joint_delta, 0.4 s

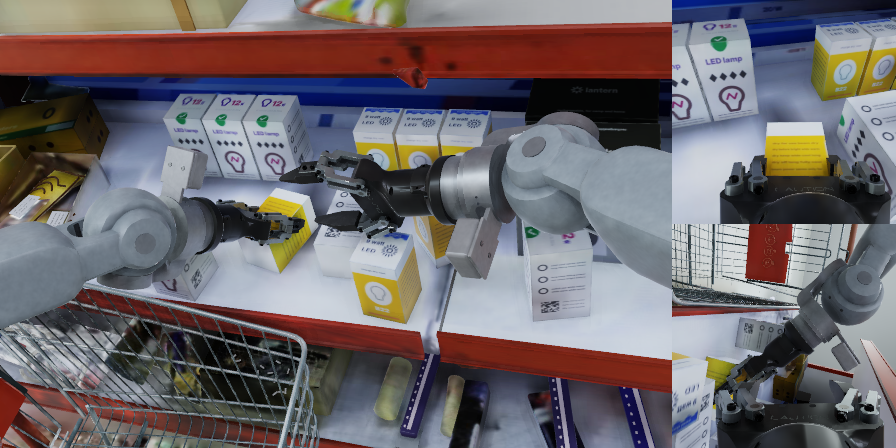R joints 18 49 -64 83 -32 32 9, 567 78 177, 20 95 -25, -14 28 95, 78. L joints -10 -41 58 -88 -90 21 -23, 686 166 30, 72 -26 -64, -34 -94 0, 54. Camera -3 -188 705, 68 28 -68, 20 -96 -20

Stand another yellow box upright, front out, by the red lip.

R500500500500500500500501 L479512488477482529487494
